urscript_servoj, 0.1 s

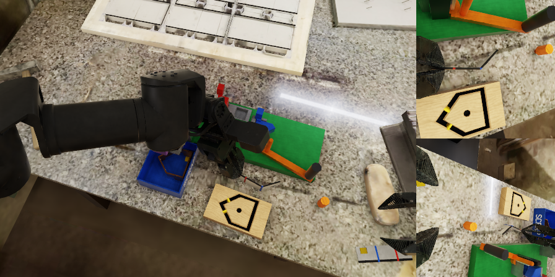R joints -26 -63 35 -83 -22 -8 78, 396 -281 87, -8 71 -70, 99 12 0, 62. L joints -76 38 -93 -94 24 31 -55, 444 45 37, -11 -40 -91, -97 25 1, 4. Camera 168 42 796, 41 12 -90, 27 -96 0
servoj([-0.4573, -1.1009, 0.6174, -1.4562, -0.3862, -0.1459, 1.3696]) # right
rq_move(87) # right
servoj([-1.3194, 0.6553, -1.6289, -1.6347, 0.4143, 0.5471, -0.9546]) # left
rq_move(245) # left

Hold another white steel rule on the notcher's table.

servoj([-0.4971, -1.0489, 0.6274, -1.2119, -0.3592, -0.3835, 1.5326]) # right
rq_move(81) # right
rq_move(255) # left
